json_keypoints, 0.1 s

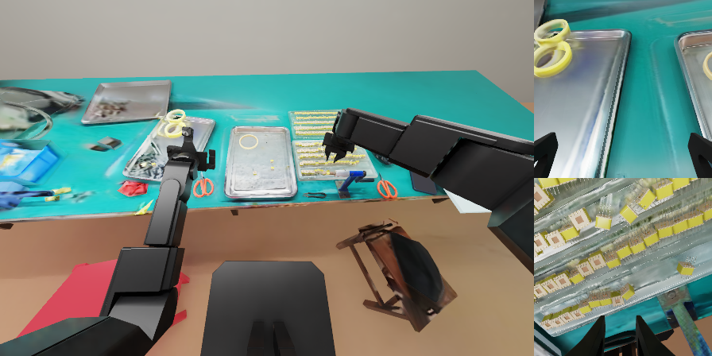R 614 -229 83, -10 -2 -99, -36 -93 5, 23. L 612 270 119, 85 9 -52, 1 -99 -16, 99. Base. Camera 220 24 596, 51 -1 -86, 0 -100 2
{"right": {"points": [625.6, -226.9, 202.7, 621.5, -208.8, 82.2, 605.9, -248.8, 84.4]}, "left": {"points": [509.4, 258.8, 181.4, 612.2, 211.2, 109.9, 610.8, 328.7, 128.6]}, "base": [0.0, 0.0, 0.000]}

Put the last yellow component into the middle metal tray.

{"right": {"points": [623.5, -251.6, 202.6, 618.1, -233.1, 82.1, 601.7, -273.6, 84.6]}, "left": {"points": [509.4, 258.7, 181.2, 612.2, 211.1, 109.7, 610.7, 328.6, 128.4]}}
